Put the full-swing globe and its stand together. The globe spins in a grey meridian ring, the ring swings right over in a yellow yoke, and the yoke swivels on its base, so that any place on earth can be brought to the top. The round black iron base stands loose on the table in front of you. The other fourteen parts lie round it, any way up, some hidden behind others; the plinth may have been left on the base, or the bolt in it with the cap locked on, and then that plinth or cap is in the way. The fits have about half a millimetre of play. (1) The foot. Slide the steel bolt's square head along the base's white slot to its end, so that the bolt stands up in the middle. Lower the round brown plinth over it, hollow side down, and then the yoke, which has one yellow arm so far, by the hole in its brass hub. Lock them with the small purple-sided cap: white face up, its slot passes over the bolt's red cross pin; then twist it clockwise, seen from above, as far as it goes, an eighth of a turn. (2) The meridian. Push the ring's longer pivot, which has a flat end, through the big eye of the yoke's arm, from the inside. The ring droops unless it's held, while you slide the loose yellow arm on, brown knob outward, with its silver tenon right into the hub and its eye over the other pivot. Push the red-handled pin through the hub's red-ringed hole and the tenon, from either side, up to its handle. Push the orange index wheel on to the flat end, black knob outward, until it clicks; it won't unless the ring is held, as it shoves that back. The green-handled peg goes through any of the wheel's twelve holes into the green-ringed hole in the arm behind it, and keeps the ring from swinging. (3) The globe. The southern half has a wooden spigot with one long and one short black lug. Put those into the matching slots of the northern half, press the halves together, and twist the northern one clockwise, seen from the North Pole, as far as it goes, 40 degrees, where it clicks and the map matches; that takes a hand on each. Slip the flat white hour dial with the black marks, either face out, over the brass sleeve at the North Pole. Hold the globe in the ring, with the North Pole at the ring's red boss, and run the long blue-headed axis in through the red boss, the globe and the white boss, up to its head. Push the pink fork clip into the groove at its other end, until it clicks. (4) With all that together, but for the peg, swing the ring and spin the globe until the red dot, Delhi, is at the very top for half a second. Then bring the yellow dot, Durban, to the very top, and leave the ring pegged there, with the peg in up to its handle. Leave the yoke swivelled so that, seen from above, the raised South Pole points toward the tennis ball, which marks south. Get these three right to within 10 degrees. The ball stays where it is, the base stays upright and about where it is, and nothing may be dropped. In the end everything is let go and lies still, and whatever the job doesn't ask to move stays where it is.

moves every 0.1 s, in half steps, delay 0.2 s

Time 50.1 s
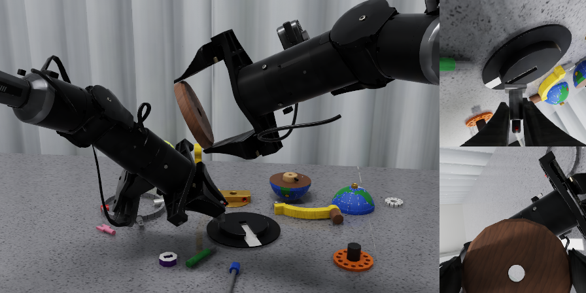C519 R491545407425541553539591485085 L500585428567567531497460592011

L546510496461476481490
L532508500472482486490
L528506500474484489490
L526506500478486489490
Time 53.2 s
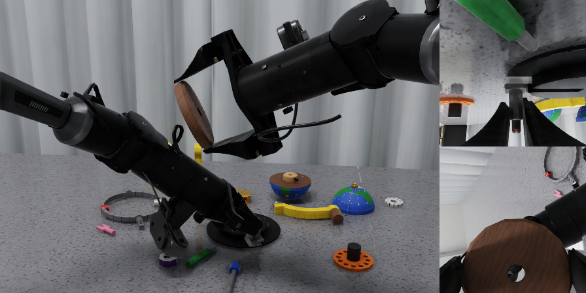C519 R491545407425541553539591485085 L513592427570565528464498593011

L498504498
hold
hold
hold
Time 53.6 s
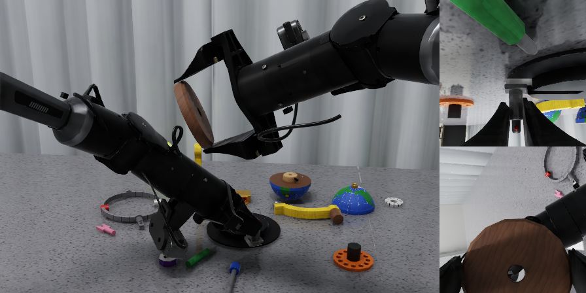C519 R491545407425541553539591485085 L512592427570565529464498593011

hold
L500502498
L500504500498500502490
L500506500
L500506500
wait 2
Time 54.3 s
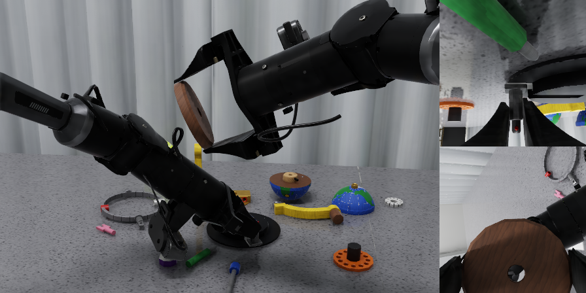C519 R491545407425541553539591485085 L512593427570566528464498593011

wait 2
L501502504500502502490
L499502506
L497502505
L496502503
L497502505
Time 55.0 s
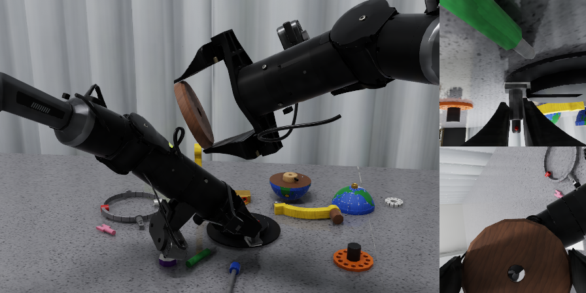C519 R491545407425541553539591485085 L512593427569566529464497593011

L495502507
L495502507
L495502507
L493502509
L491502511
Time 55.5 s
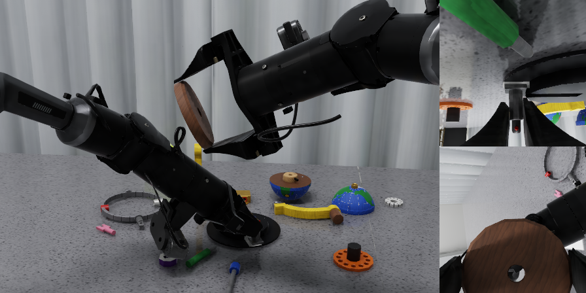C519 R491545407425541553539591485085 L513593428570566528465497594011

L491502511
L491502511
L491500511
L491502511
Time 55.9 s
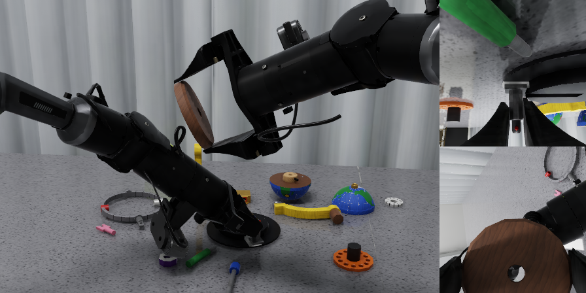C519 R491545407425541553539591485085 L513593428570566527466498594011

L491502509
L493502509
L495500507
L497500505
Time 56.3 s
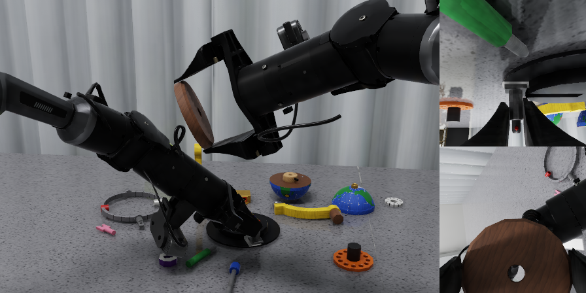C519 R491545407425541553539591485085 L512593428570566527466498594011

L497502505
L498502502
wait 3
L499502496
L501500492
L502502488
L504502483
L504502485
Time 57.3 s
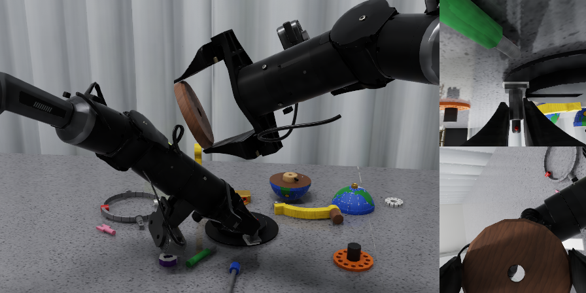C519 R491545407425541553539591485085 L512593429570566527466497594011

L504502485
L504502485
L504502485
L504502485
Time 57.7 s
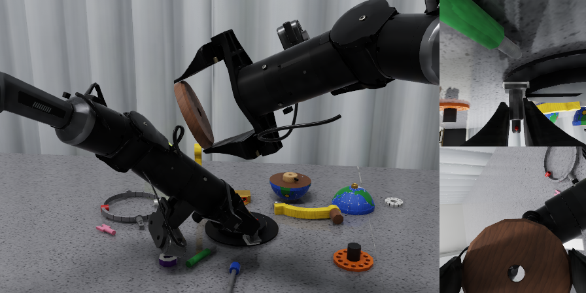C519 R491545407425541553539591485085 L512593429569566528465496594011

L504502485
L504502487
L505502489
L505502489
L505502489
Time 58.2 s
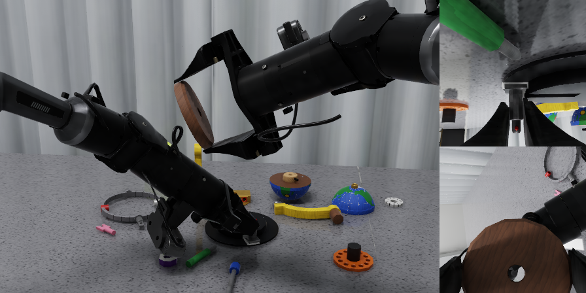C519 R491545407425541553539591485085 L511593429569566529464496593011

L505502489
L505502491
L503502494
L503502494
L501502496
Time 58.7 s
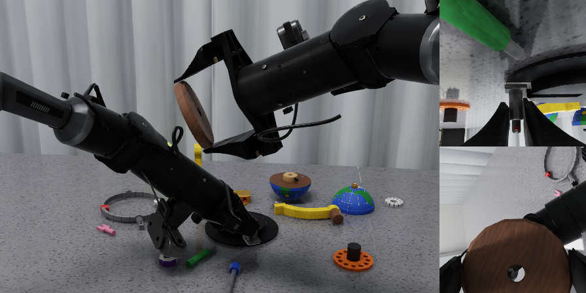C519 R491545407425541553539591485085 L512593428569566529464497593011

L501500496
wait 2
L496502503
L495502505
L495502505
L495502505
L493502509
L493502511
L493502511
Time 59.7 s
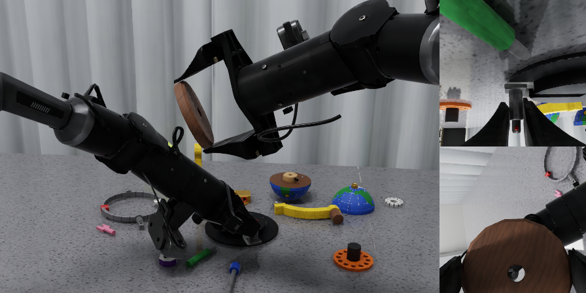C519 R491545407425541553539591485085 L512593428569566529464497593011

L494500513
L494500515
L495500519
L495500519
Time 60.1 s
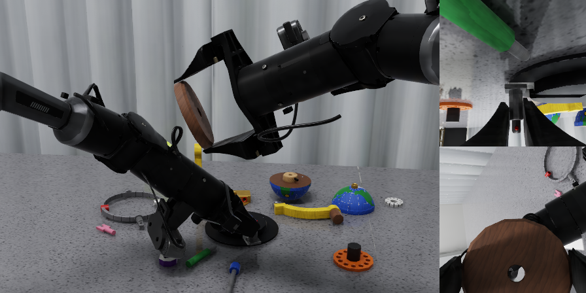C519 R491545407425541553539591485085 L512593428570566528465498594011

L494500517
L496502515
L496502515
L496502515
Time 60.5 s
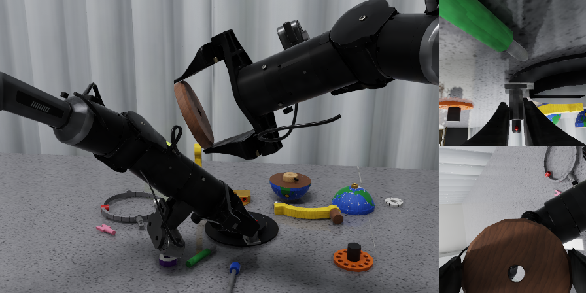C519 R491545407425541553539591485085 L512593428570566527466499594011

L496502513
L495500511
L497502506
L497500505
hold
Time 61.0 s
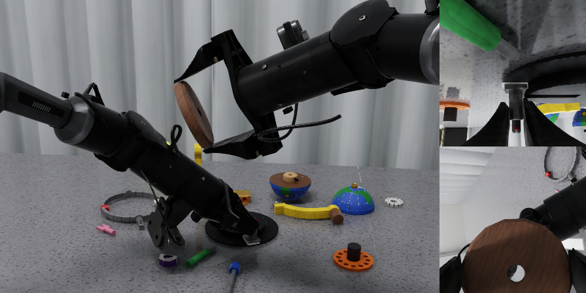C519 R491545407425541553539591485085 L511593429570566527466498594011

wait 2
L500500498
L503502492
L504502487
L504502485
L502502488
L502502488
L502502488
L502502488
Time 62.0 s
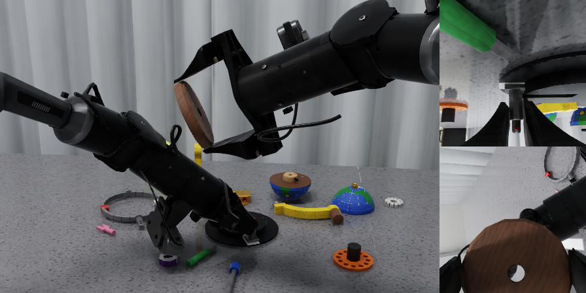C519 R491545407425541553539591485086 L511593429569566528465497594011

L502502488
L502502488
L503502490
L505502491
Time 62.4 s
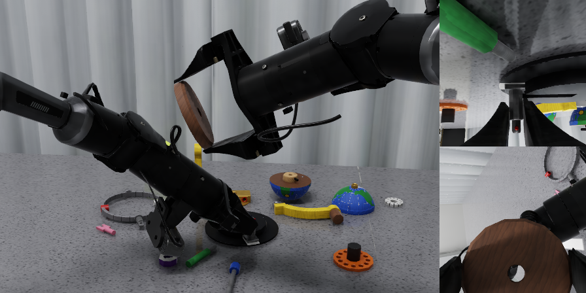C519 R491545407425541553539591485086 L511593429569566529464496593011

L505502491
L505502491
L503502494
L503502495
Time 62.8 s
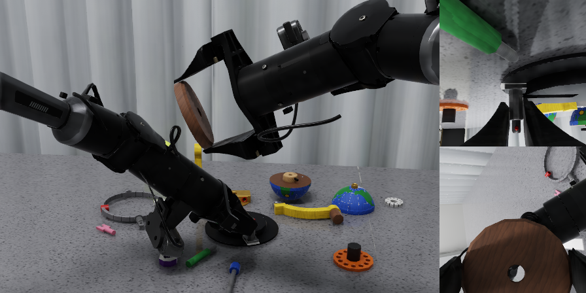C519 R491545407425541553539591485086 L511593429569566529464496593011

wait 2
L502502502498498500490
L503502506
L503502508
L501502508
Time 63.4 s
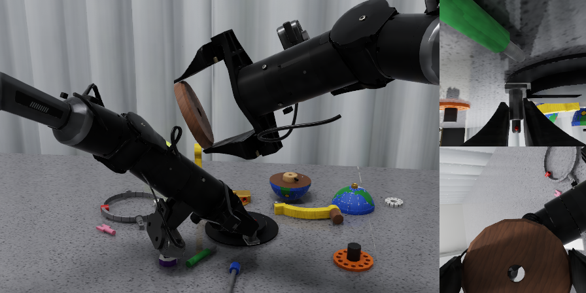C519 R491545407425541553539591485086 L511593428569566529464498593011

L499502510
L500500512
L498500516
L496500517
L495500519
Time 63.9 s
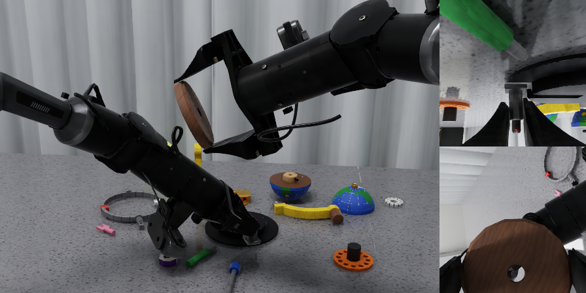C519 R491545407425541553539591485086 L512593428569566528463498593011

L493500521
L493500519
L492500517
L492500517
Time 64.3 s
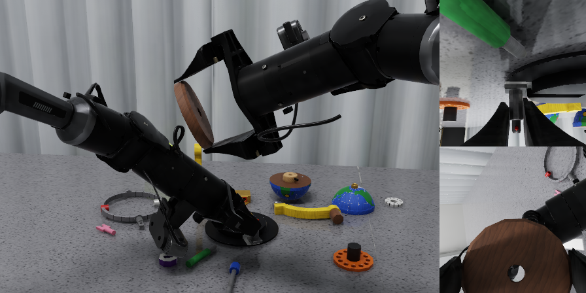C519 R491545407425541553539591485086 L512593428569566528464498593011

L494502517
L494500517
L494500515
L493502511
L493502509
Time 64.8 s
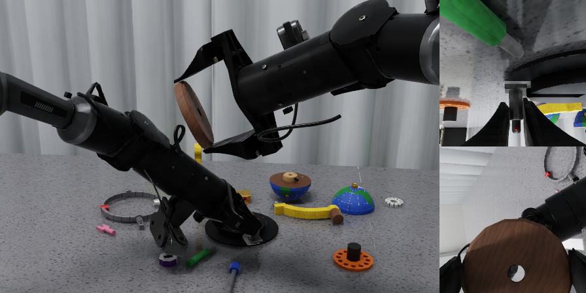C519 R491545407425541553539591485086 L512593429570567527465499594011

L493502509
L495502509
L495502509
L495502507
L495500507
L495500507
L495500507
L497502505
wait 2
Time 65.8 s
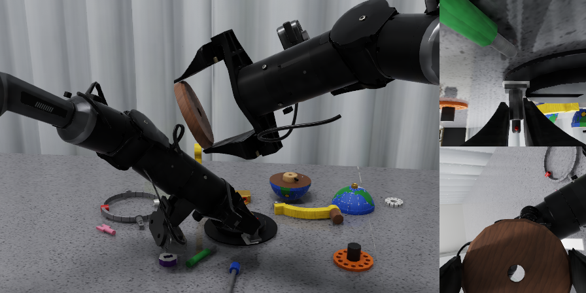C519 R491545407425541553539591485086 L512593430570567527465499594011

hold
L500500498
L501502494
L503502490
L504502483
L504502485
L504502485
L504502485
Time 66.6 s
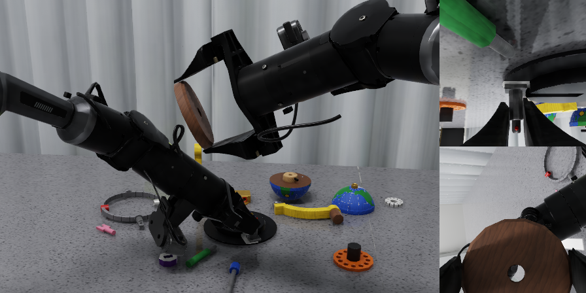C519 R491545407425541553539591485086 L512593430569566529464497593011

L504502485
L504502485
L504502485
L504502487
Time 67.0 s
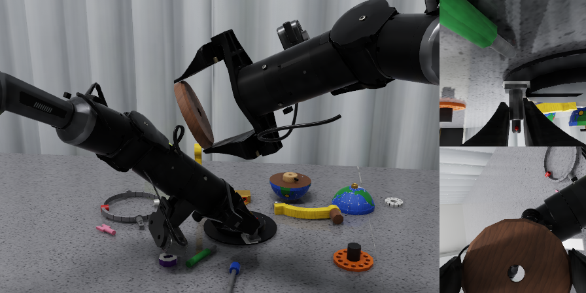C519 R491545407425541553539591485086 L512593430569566529463497593011

L504502487
L505502489
L503502492
L503502492
L503502492
L503502494
L503500495
L503500495
L503500495
L501500496
L502500498
L502500498
L501500496
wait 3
L500500498
L496500501
L494500501500498500490
L492500503
L492500503
L493500505
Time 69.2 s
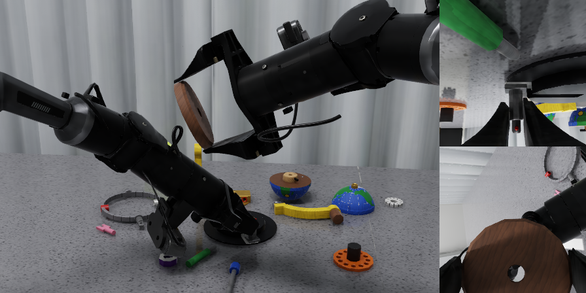C519 R491545407425541553539591485086 L511593429569566529463497593011

L493500509
L493500511
L492500515
L492500517
L491500519
L491498521
L493500521
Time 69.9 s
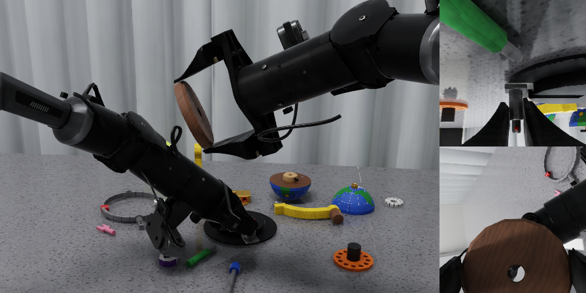C519 R491545407425541553539591485086 L511593429569566529463498593011

L493500519
L493498519
L493498519
L495498519
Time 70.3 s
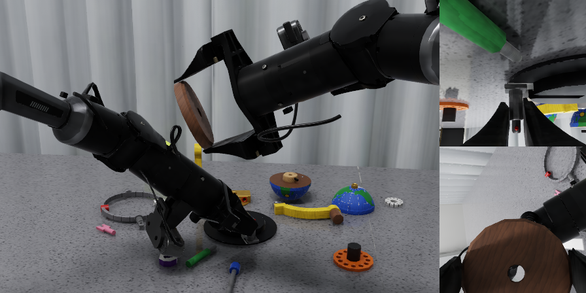C519 R491545407425541553539591485086 L511593429569567528464498593011

L495500519
L494500517
L496500515
L495500511
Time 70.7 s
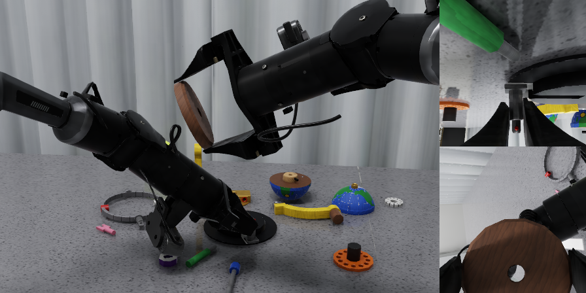C519 R491545407425541553539591485086 L511593429569567527464499593011

L495500511
L495500509
L495500509
L497500506
hold
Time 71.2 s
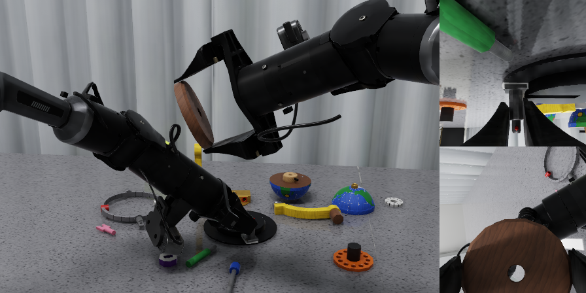C519 R491545407425541553539591485086 L511593430569567528464498593011

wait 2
L499500506
L496500513
L497500510
L497500510498502502490
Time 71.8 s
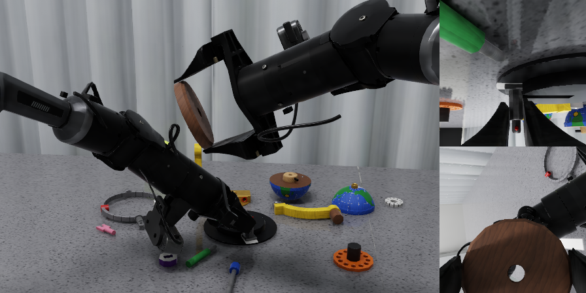C519 R491545407425541553539591485086 L510593431569566529463498593011

L497500510
L497500510
L496500513
L494500515498498502490
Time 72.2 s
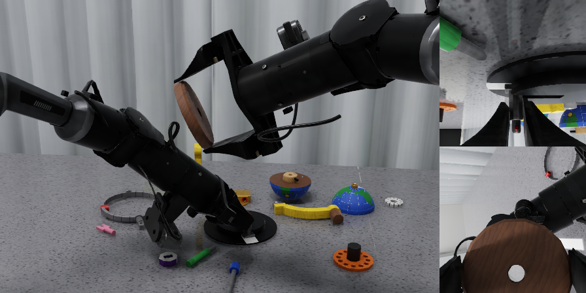C519 R491545407425541553539591485086 L510593433569567529463498593011

L494500515
L495500511
L495500509
L495500507
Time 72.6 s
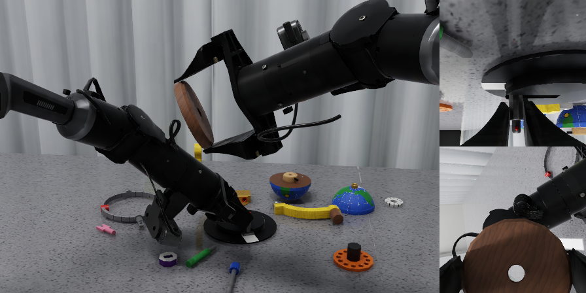C519 R491545407425541553539591485086 L510593435568568528463498593011

L497500505
L497500505
L496500503
L496500503
L496500503
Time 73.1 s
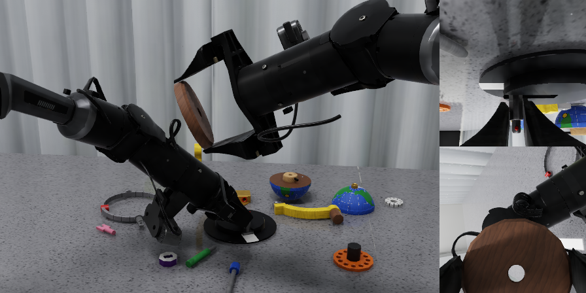C519 R491545407425541553539591485086 L509593435568568528463498593011

L496500503
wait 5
L500500500500498500490
L500500502502494500490
hold
L502500502
L504502499
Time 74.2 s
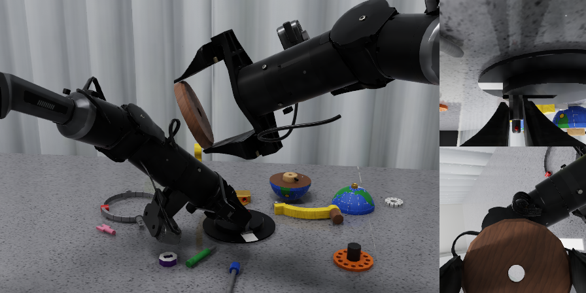C519 R491545407425541553539591485086 L509593436568568529462498592011

L504502499
L504502497
L504504497
L504504497
L501504496
L501502496
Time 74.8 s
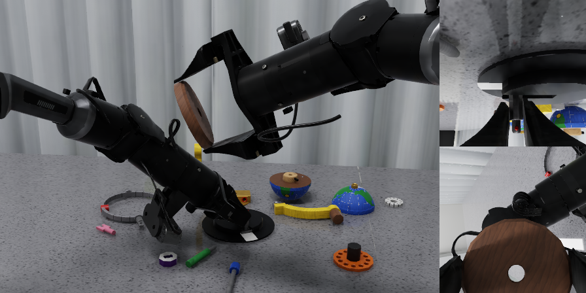C519 R491545407425541553539591485086 L509593436567568530461498592011

L501502496
L501502496
L503502495
L503502495
L503502495
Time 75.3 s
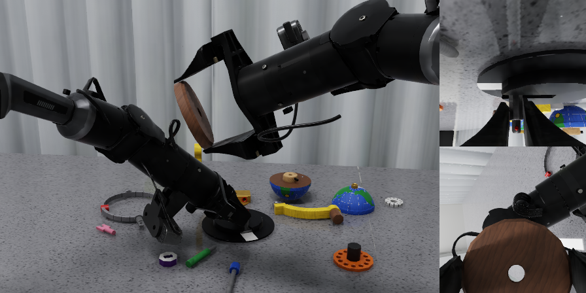C519 R491545407425541553539591485086 L509593437567568531460497592011

L503502495
L503502495
L503502495
L503502495
L503502495
L503502495
L503502495
L503502495
L503502495
L503502495
L503502495
L500502502
L499500508500498500490
L497500510
L496500515
L495500521500496500490
L495500521
L496500515
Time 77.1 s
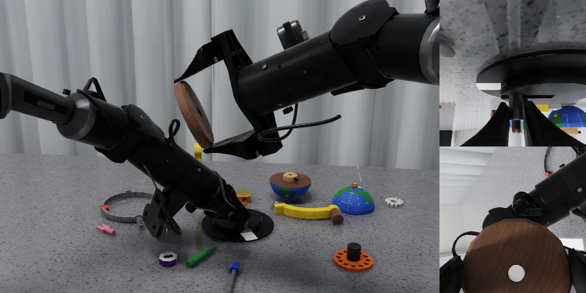C519 R491545407425541553539591485086 L508593437567567532459498591011

L499500508
hold
hold
hold
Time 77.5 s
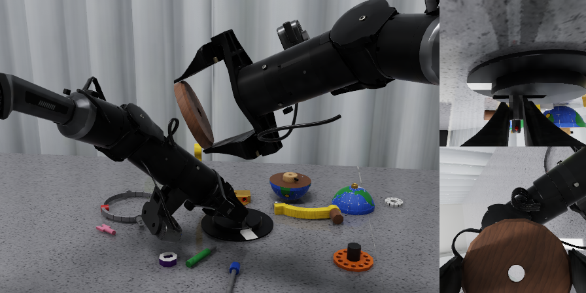C519 R491545407425541553539591485086 L508593439566567533458498591011

L502500502
L504498499500504498490
L506496497502506498490
L507494495502508498490
L507494493502508498490
L505494495500506498490
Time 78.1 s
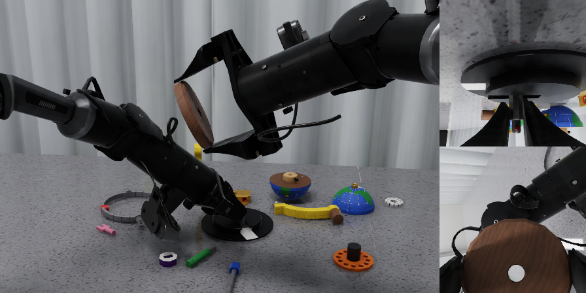C519 R491545407425541553539591485086 L507593440566567533458497591011

L506494497
L504494499
L506494497
L507494493
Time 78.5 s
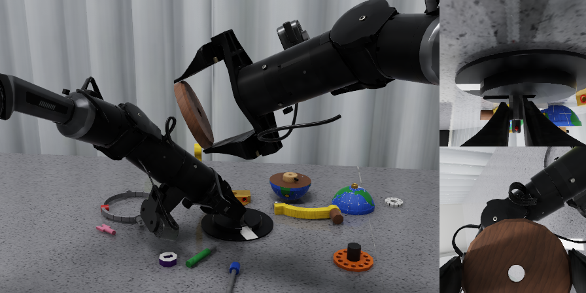C519 R491545407425541553539591485086 L507593441567567532459497591011

L509494491
L509494489
L509494489
L509494489
L509494491
L509496491
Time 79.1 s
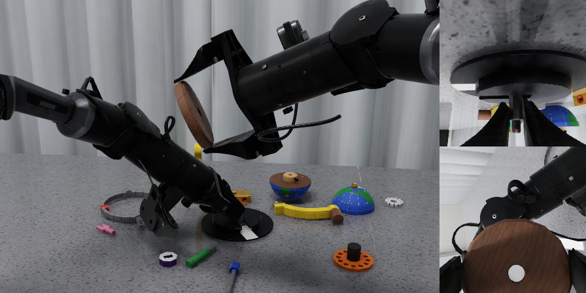C519 R491545407425541553539591485086 L507593442567567532459497591011

L507496491
L507496493
L505496495
L504496497
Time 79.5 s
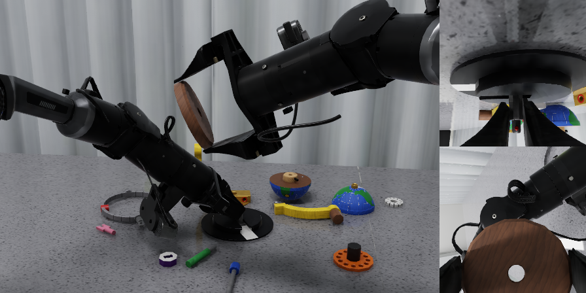C519 R491545407425541553539591485086 L507593442567567532460496591011

L504496497
L504496497
L504496497
L504496497
L504496497
L504496497
L502496498
L502496498
L502498498
L502496498
L502498498
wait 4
L500498502
L499498504
L499498506
L497496510
L496496513
L494496515
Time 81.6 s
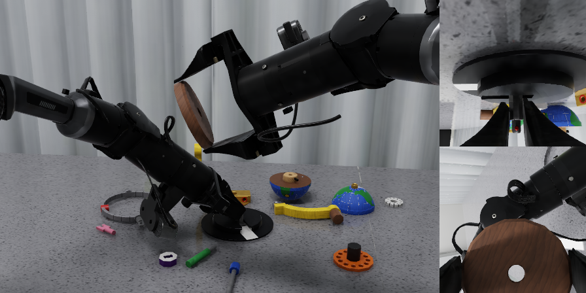C519 R491545407425541553539591485086 L507593442567567531460497592011

L494496515
L494496515
L494496515
L494496515
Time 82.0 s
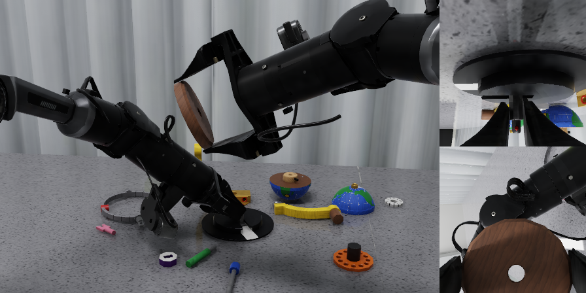C519 R491545407425541553539591485086 L507593442568567530461498592011

L494496513
L493498511
L495498511
L495498511
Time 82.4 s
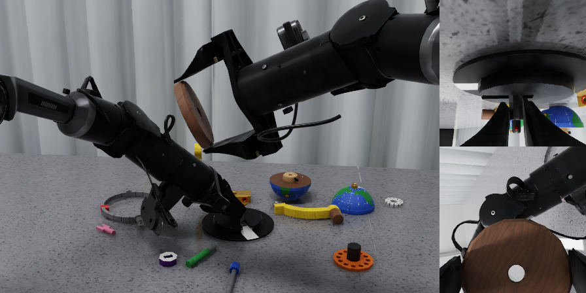C519 R491545407425541553539591485086 L507593442568567529461499592011

L495496511
L495498507
L497498505
L497498505
L497498505
